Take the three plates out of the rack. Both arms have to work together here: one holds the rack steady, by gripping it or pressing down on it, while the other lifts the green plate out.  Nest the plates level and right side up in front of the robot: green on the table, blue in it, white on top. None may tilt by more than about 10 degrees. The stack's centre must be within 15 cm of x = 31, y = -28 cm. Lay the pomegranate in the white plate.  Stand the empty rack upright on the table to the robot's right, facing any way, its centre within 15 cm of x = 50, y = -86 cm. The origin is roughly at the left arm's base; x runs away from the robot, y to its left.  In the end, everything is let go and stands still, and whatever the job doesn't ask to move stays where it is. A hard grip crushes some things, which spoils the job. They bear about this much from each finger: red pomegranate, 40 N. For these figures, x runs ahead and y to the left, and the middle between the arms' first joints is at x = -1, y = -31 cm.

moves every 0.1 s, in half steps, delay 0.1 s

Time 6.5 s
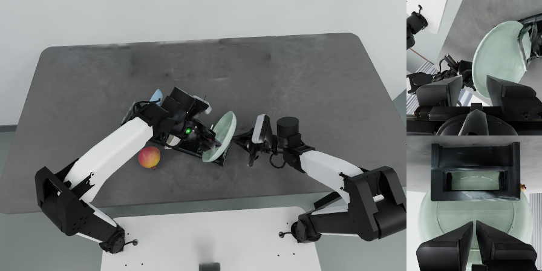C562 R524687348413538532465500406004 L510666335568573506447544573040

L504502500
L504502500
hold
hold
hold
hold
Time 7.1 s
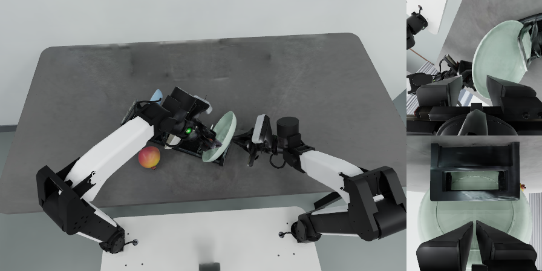C562 R524687348413538532465500406004 L510667335568573505447544573040

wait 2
R492508504 L508506498
R484516505 L514514499
R478526509 L526528501
R479534511 L534538506
R488536507 L532534505
R498532508 L524524507
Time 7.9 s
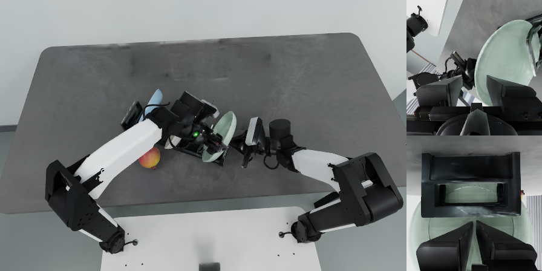C562 R520693348413539530467499406004 L516672334568573503449544574040

R502526506 L510512506
R506530502 L502508506
R508530500494506496500 L500504504500496500460
R508528500492506494500 L500504504500496500460
R510528500492508492500 L498504504500498500474
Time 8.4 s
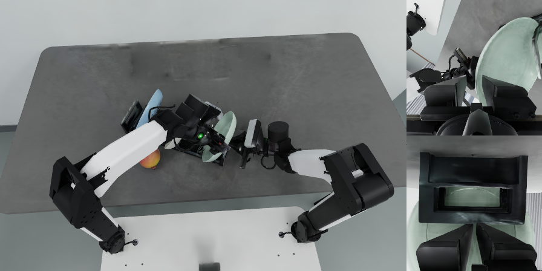C562 R518693349410533530469503405004 L518674335568573504448544573016

R510528500490508492500 L500500500500500498494
R510530500490508492500 L502500498
R510530500490508492500
R510528500490508492500
R510528500492508492500 L506490496
